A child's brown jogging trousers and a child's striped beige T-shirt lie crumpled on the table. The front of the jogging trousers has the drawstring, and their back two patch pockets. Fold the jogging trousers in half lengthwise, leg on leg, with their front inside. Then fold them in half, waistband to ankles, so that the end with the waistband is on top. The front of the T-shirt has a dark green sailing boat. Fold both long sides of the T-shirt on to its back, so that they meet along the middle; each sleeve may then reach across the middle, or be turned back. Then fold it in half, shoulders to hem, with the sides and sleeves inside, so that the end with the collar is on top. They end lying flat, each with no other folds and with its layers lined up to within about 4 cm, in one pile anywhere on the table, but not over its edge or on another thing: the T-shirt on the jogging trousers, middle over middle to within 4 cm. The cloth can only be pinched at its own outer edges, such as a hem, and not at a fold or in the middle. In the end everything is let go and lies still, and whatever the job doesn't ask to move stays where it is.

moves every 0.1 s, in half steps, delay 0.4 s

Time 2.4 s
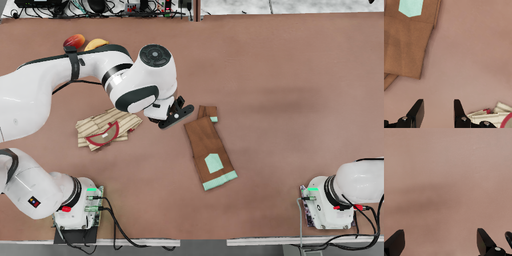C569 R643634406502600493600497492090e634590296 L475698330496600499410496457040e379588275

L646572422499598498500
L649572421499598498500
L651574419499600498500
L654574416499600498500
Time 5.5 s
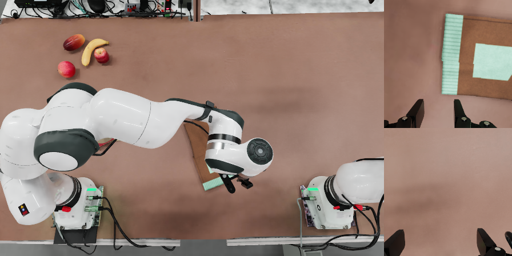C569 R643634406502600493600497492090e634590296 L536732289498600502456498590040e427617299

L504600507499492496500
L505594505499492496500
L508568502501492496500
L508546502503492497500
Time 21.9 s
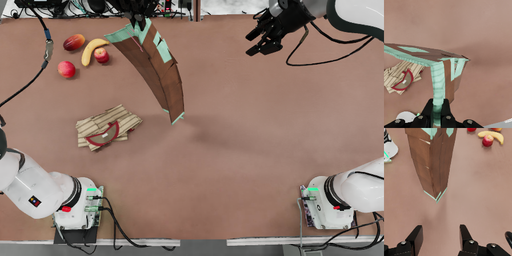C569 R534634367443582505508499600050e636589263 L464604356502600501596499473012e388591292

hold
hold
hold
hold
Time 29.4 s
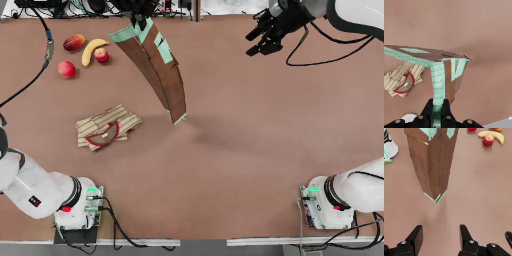C569 R534634366444582505508499600050e636589263 L464604357502600501593499464012e388591292

L498500501499552502490
L499500502500558500490
L501500502498562499490
L501502504498564499490
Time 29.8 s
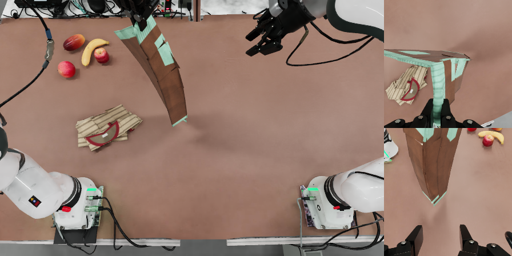C569 R534634366444582505508499600050e636589263 L464604356502600500584499446012e388591292

L501502502498566499490
L503502503500568500490
L503502503500568500490
L503502503500568500490
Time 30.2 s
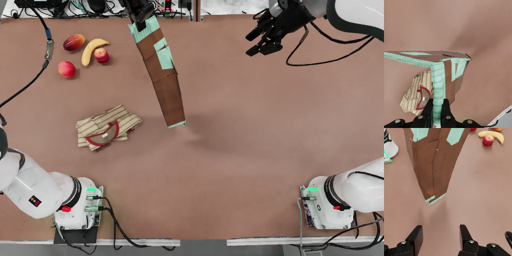C569 R534634366444582505508499600050e636589263 L463604356501600500563499422012e388591292

L503502503498568499490
L503502505498568499490
L503502505498566499490
L503502505500564500490
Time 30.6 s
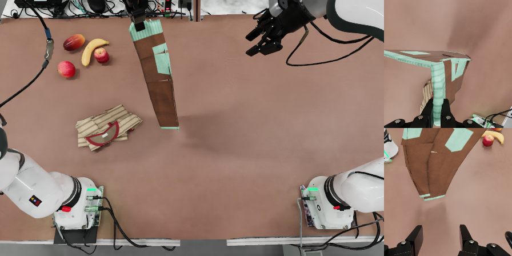C569 R534634366444582505508499600050e636589263 L463604356501600500532499405012e388591292

L503502505500564500490
L505502503500564500490
L505502503498566499490
L505502505498566499490
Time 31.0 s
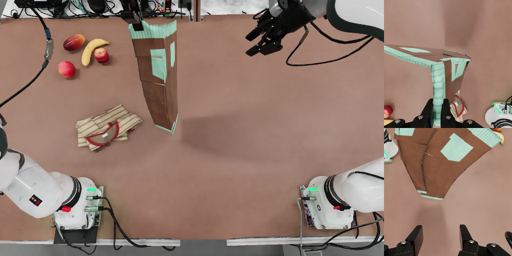C569 R534634366444582505508499600050e636589263 L463604356500600499497499400012e388591292

L505502505498568499490
L505502505498568499490
L505502505498566499490
L507502506498564499490
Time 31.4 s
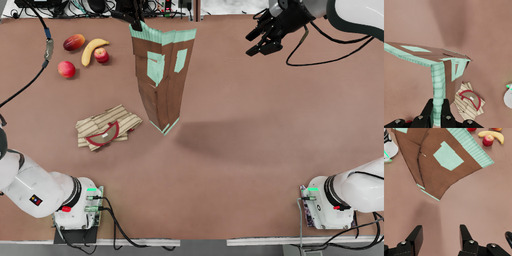C569 R534634366444582505508499600050e636589263 L463604355499600499464499407012e388591292

L507504506498560499490
L507504506498556499490
L507504506498550499490
L507504506501546498490
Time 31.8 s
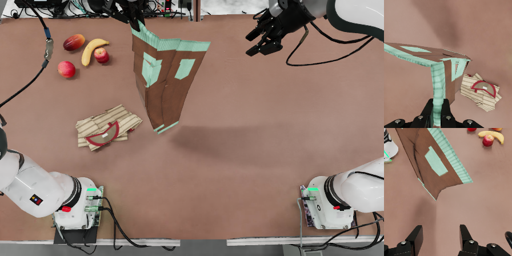C569 R534634366444582505508499600050e636589263 L462604355499600499434499425012e388591292

R501496496500494500500 L506502508501540498490
R502490492500486500500 L506502508501534498490
R503484488500478500500 L506502508501528498490
R503478488500470500500 L508502508501522498490
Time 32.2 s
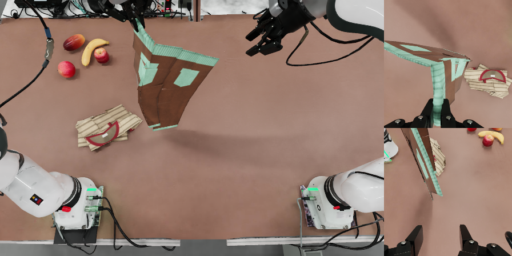C569 R534634366444582505508499600050e636589263 L462604355498600499416498446012e388591292

R501478490501468502500 L508502508501516498490
R495482495501468502500 L508502508501512498490
R489490501501476502500 L508502508501508498490
R483498504499482504500 L508502508
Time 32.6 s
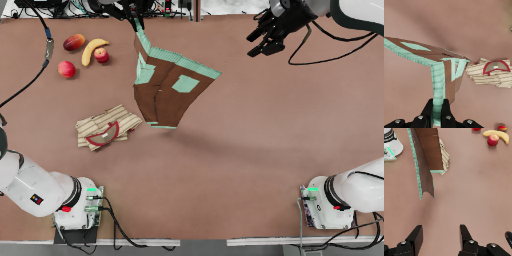C569 R535632364444583501501500600050e636589263 L462604355498600499408498460012e388591292

R480502505499488504500 L508502508
R480504505499490504500 L508502510
R482504506501490504500 L508502510
R483502504501492504500 L508502508
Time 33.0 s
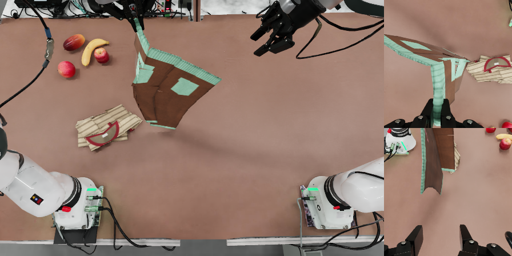C569 R537629362445583496492500600050e636588264 L462604355498600499406498465012e388591292

R484502504499494504500 L507502506
R486500505 L505502503
R491500504
R494498500
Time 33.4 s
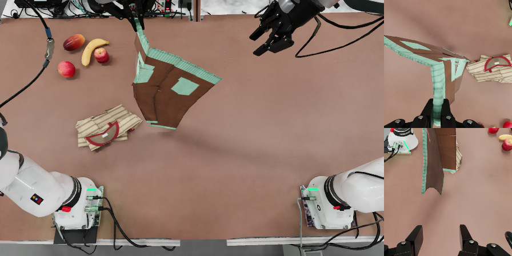C569 R536629363445583494489500599050e635588266 L462604356498600499406498465012e388592293

R496496499
R499496498
R499496498
hold
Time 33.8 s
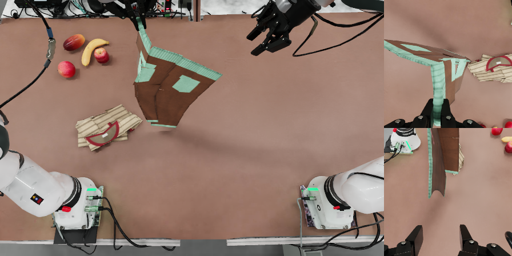C569 R535630363445583493487500599050e635588268 L463604357499600499406498466012e388592293

hold
hold
hold
hold
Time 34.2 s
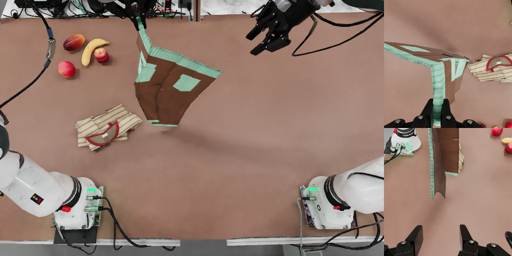C569 R535629363444583493488500599050e635588268 L463604357499600499406498466012e388592293

hold
hold
hold
hold
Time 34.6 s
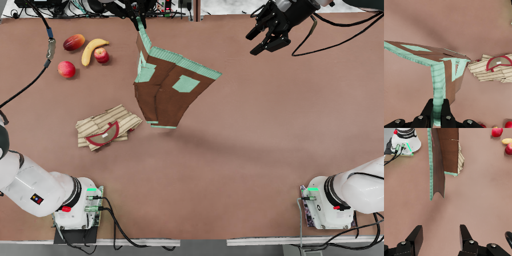C569 R534629363444582493488501599050e635588268 L463604357499600499406498466012e388592293

hold
hold
hold
hold
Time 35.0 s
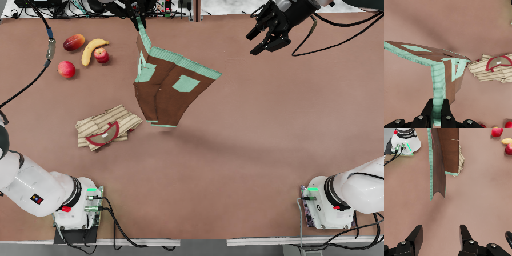C569 R534629363444582493488500599050e635588268 L463604357499600499406498466012e388592293

R503502497
R502502499
hold
hold
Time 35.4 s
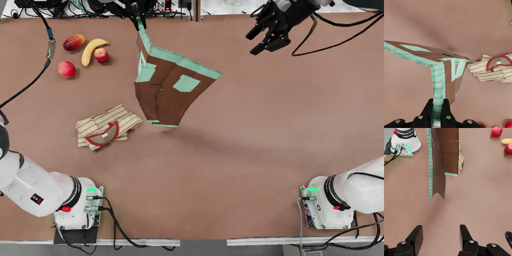C569 R534629363444582493488500599050e635588268 L463604357499600499406498466012e388592293

hold
hold
hold
hold
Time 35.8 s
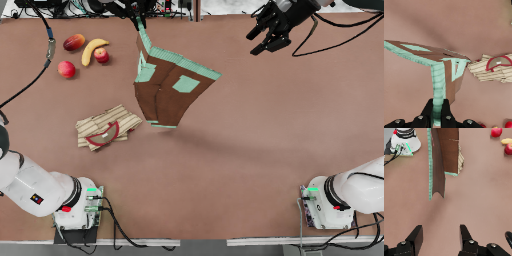C569 R535629363444582493488500599050e635588268 L463604357499600499406498466012e388592293

hold
hold
hold
hold
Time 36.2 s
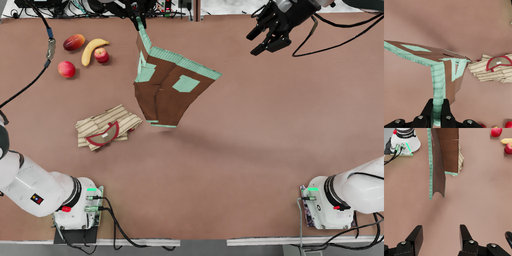C569 R535629363444582493488500599050e635588268 L463604357499600499406498466012e388592293

hold
hold
hold
hold
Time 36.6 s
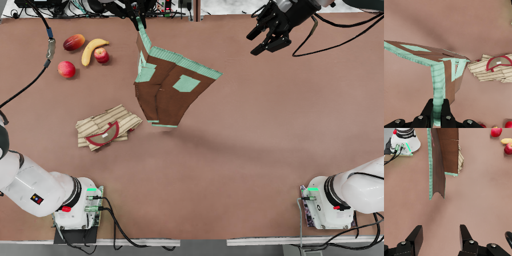C569 R535629363444582493488500599050e635588268 L463604357499600500406499466012e388592293

hold
hold
hold
hold
hold
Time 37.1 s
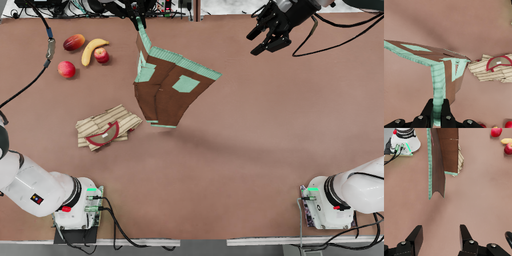C569 R535629363444582493488500599050e635588268 L463604357499600500406499466012e388592293

hold
hold
hold
hold
hold
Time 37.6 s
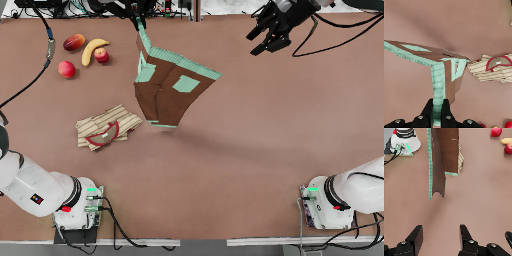C569 R535630363444582493488500599050e635588268 L463604356498600499406498466012e388592293

hold
hold
hold
hold
hold
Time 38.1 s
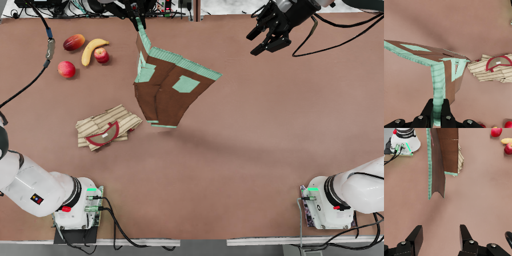C569 R535630363444582493488500599050e635588268 L463604356498600499406498466012e388592293

hold
hold
hold
hold
hold
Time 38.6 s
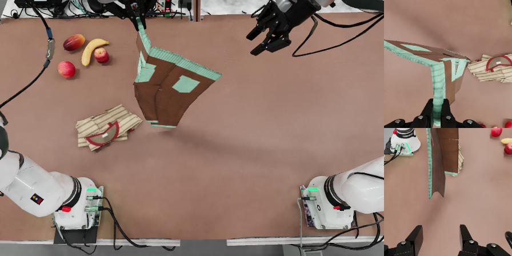C569 R535630363444582493488500599050e635588268 L463604356498600500406498466012e388592293

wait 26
R491504494
R484508490501502502500
R460520477501504504500
R441532466500508506500
R424546451500512506500
R416554443498514506500
R420558442498514506500
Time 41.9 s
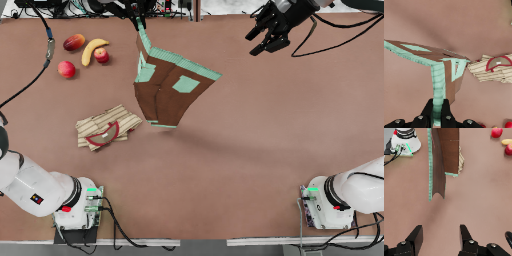C569 R533629362443582493488499599050e635588267 L463604356499600499406498465012e388592293

R431558449498514506500
R447554464499510504500
R461552475498508501500
R469546484498506501500
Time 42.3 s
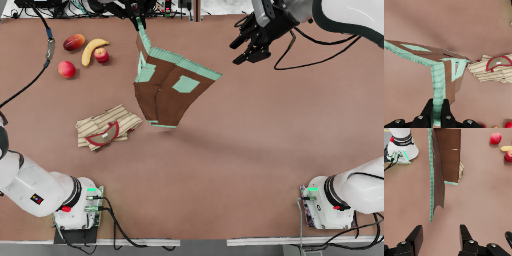C569 R519636357440580496491498600050e633588266 L463604356499600499406498465012e388592293

R470544490498506501500
R473536493498506501500
R475530493
R481520493
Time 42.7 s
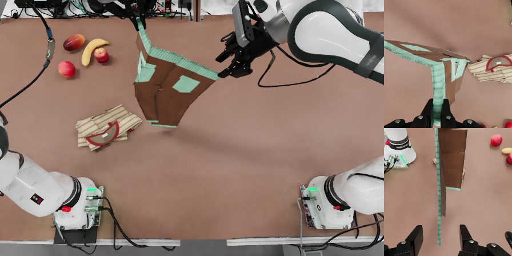C569 R512643353439579498493497600050e632588266 L463604356499600499406498465012e388592293

R487512495
R489508493496502501460
R489506493496502501460
R491506494496502501460
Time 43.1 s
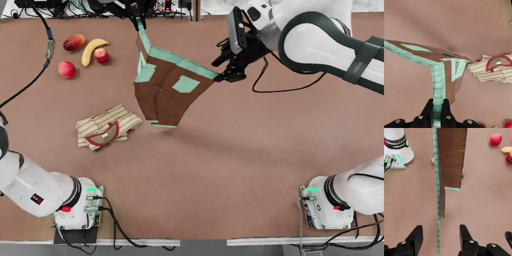C569 R510647353438579499494497600050e632588266 L463604356499600499406498465012e388592293

R491508494496502499469
R493506494498502499486
R495504497498502499488
R498502499500502500488
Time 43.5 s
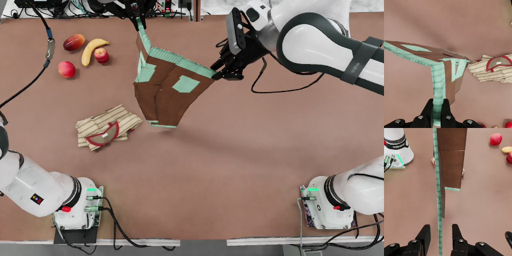C569 R509647353438579499495497600014e631588267 L463604356499600499406498465012e388592293

R503502503500502500488
R503502503
R504502501
hold
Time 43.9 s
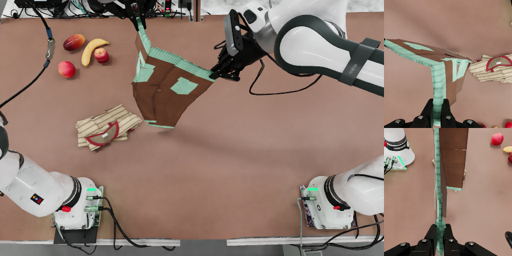C569 R508648352438578498495499600012e631588267 L463604356499600499406498465012e388592293

hold
hold
hold
hold
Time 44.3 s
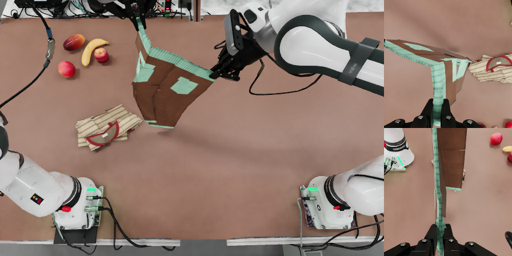C569 R508648352438578498496499600012e632588268 L463604356499600499406498465012e388592293

hold
hold
hold
hold
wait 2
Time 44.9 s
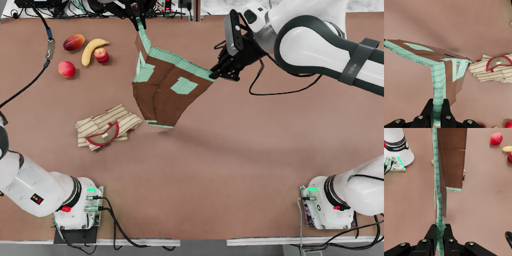C569 R508648352438578498496499600012e632588268 L463604356499600499406498465012e388592293

R504498501 L499500502500498500490
R505498503503500497490 L499500502
R510494509503502495490 L502504509502492499490
R515492514504502491490 L503506513504486499490
R517484521507504489490 L504510517507480498490
R520478528508504486490 L503514521509476498490
R528472536509506482490 L501518527511470499490
R533470542509506480490 L500522533513466497490
R539468547510508476490 L498524539515460498490
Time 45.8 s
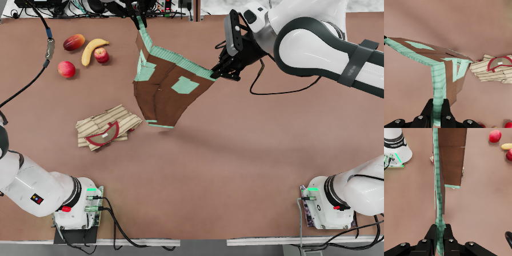C569 R510649353440580500497497600012e632588268 L464605358500600501408500461012e388592293

R542468552511508474490 L497526543517456498490
R547466560512510468490 L497530551521450497490
R549462566513512464490 L498534557524444496490
R547462572515512465490 L497534561526442496490
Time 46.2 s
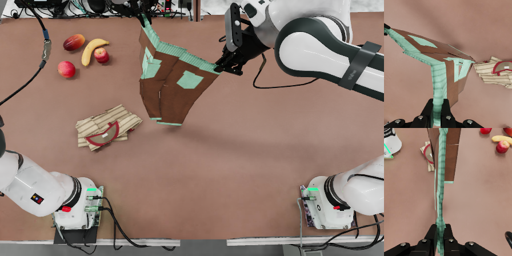C569 R513645358448585508500490600012e631588267 L466607363503600505415505447012e386591291

R544462576515512465490 L495536561524442494490
R543464579513512464490 L495534561524442494490
R545466582513514464490 L496532563525442492490
R541466579513512466490 L495530559525446492490
